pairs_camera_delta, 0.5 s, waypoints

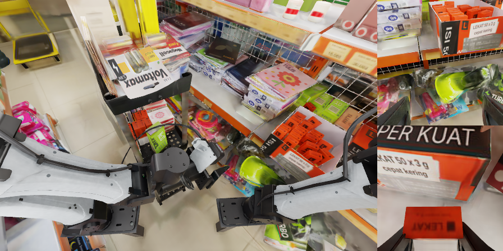R 587 223 435, 43 -10 90, 77 57 -30, 39. L 88 99 457, 84 -19 51, 48 70 -53, 66. Camera 546, 3 -62 -78

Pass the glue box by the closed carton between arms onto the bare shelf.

R: position x=-35 y=-49 z=-33 rotation rx=-0.5 ry=-0.3 rz=-4.0 grip=-5 | L: position x=+0 y=+0 z=+0
